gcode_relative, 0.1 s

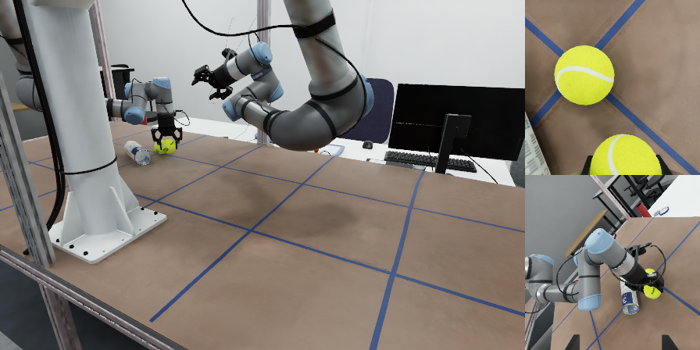R 493 -7 351, 1 88 -47, 66 -36 -66, 87. L 567 273 56, 0 1 -100, 66 -75 0, 68. Camera -507 -817 520, 81 44 -38, 48 -88 1

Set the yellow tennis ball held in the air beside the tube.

T1 G91 G1 X0.0 Y0.0 Z0.0 A0.0 B0.0 C0.0 S87.5
T2 G91 G1 X-0.1 Y-0.3 Z-0.7 A0.0 B0.0 C0.0 S27.9
